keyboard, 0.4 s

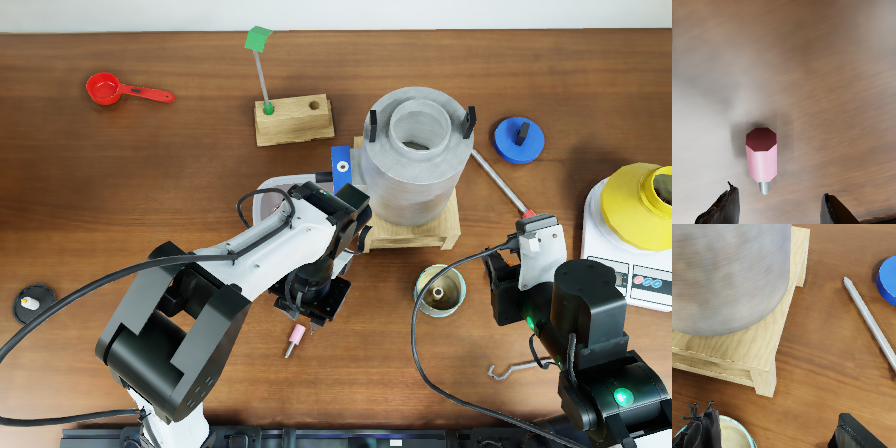R 213 708 217, -22 58 79, 96 0 27, 34. L -54 843 159, -11 94 -33, 91 -3 -40, 33. Camera 898, -1 94 35, 100 1 0

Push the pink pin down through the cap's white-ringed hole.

L> a3 f17 s5 x1
